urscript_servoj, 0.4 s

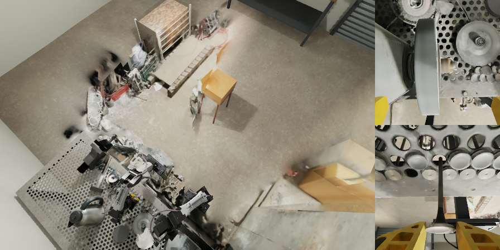R joints 13 122 98 -95 -6 12, 284 -147 92, -49 -1 -87, -1 -100 1, 26. L joints -17 77 98 -84 -6 -13, 273 170 312, 47 -2 -88, -3 -100 0, 94. Camera 78 199 1639, -31 -25 -92, -63 78 0
servoj([0.2227, 2.1377, 1.7191, -1.6537, -0.0962, 0.2141]) # right
rq_move(185) # right
servoj([-0.2914, 1.3405, 1.7023, -1.4579, -0.1120, -0.2197]) # left
rq_move(0) # left

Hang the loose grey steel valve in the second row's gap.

servoj([0.2151, 2.1944, 1.6403, -1.5279, -0.0980, 0.2034]) # right
rq_move(213) # right
